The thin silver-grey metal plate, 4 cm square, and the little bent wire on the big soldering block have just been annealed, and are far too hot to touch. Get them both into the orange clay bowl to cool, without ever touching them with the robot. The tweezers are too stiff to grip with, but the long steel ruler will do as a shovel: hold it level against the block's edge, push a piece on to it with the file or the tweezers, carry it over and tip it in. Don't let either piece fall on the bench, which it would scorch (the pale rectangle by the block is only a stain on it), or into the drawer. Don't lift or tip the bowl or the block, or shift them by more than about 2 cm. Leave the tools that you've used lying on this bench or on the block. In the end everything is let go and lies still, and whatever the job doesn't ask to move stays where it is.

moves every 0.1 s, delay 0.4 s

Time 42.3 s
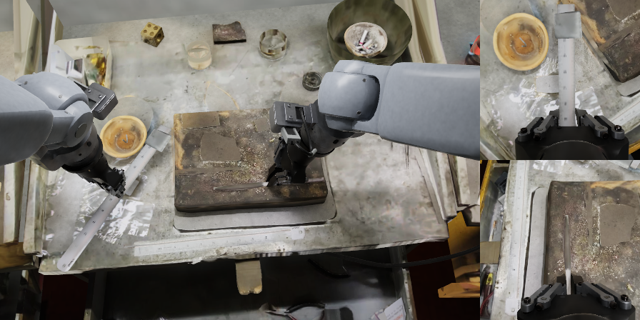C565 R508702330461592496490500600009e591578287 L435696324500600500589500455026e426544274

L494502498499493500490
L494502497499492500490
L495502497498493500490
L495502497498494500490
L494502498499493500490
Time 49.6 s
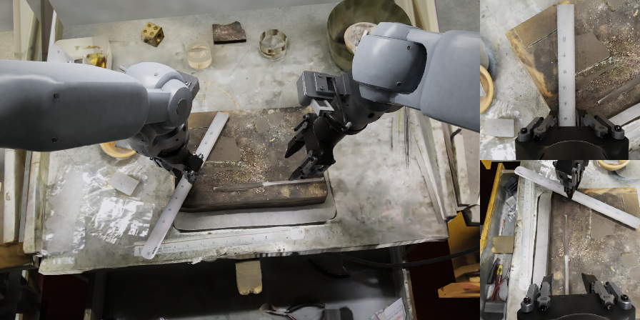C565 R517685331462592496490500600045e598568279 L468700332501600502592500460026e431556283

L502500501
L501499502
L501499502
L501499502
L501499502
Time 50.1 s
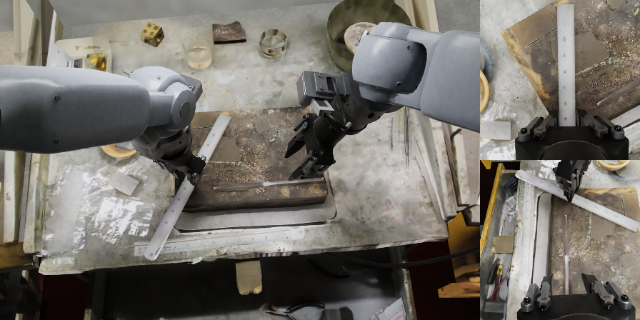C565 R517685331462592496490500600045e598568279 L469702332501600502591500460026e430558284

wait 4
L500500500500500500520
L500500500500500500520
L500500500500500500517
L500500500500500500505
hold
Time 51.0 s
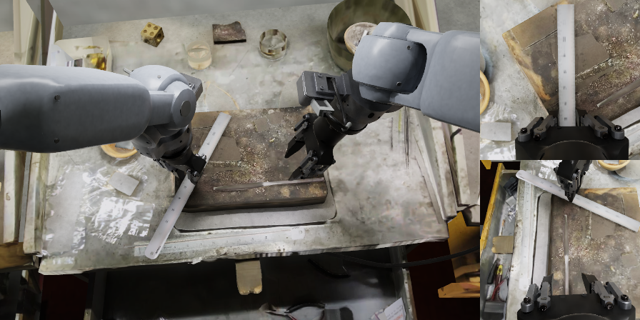C565 R517685331462592496490500600045e598568279 L469702333501600502591500460027e430558284

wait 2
L500494500
L500488499
L500489500
L500489498503500499500
L500487496505500498500
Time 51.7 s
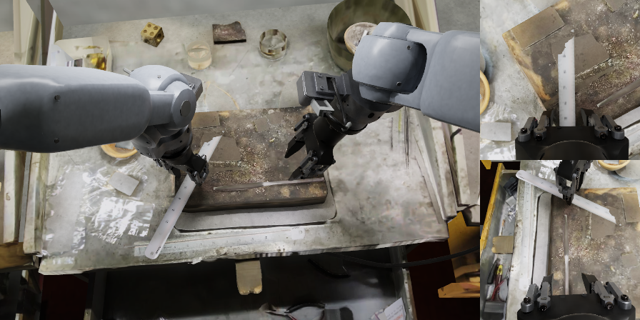C565 R517685331462592496490500600045e598568279 L469701333501600502592500460044e429557283

L501485495505501498500
L500486495505501498500
L501486495505500498500e484490487
L500486495505500498500
L502486495505500497500
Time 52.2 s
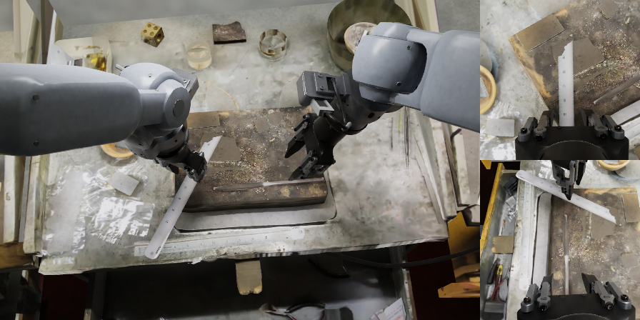C565 R517685331462592496490500600045e598568279 L469694332504600509591500459044e425552279

L501490496504500498500
L500496497
L500499498
hold
hold
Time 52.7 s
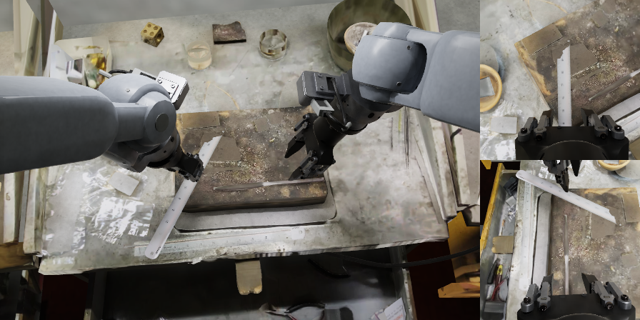C565 R517685331462592496490500600045e598568279 L470688330507598517592500460044e420548275

hold
hold
hold
hold
hold
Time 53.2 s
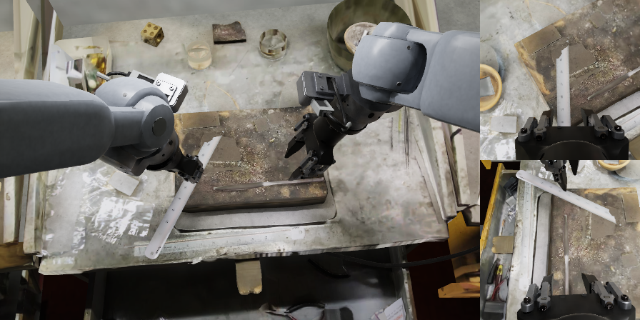C565 R517685331462592496490500600045e598568279 L470688330507598517591500460044e420548274

hold
hold
hold
hold
hold
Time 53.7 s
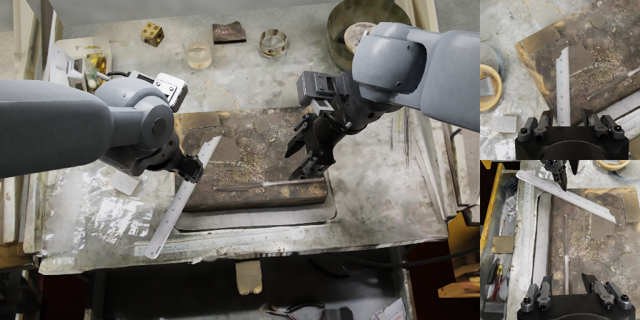C565 R517685331462592496490500600045e598568279 L470688330507598517591500460044e420548274

hold
hold
hold
hold
hold
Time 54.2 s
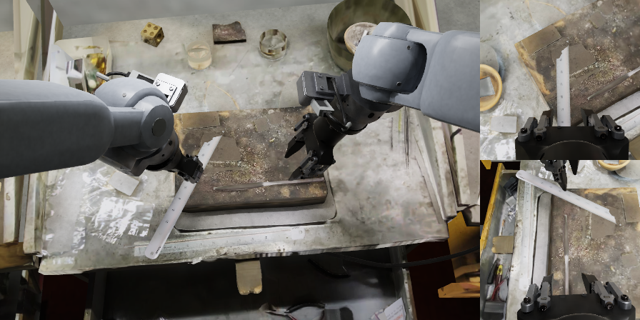C565 R517685331462592496490500600045e598568279 L470688330507598517591500460044e420548274

done
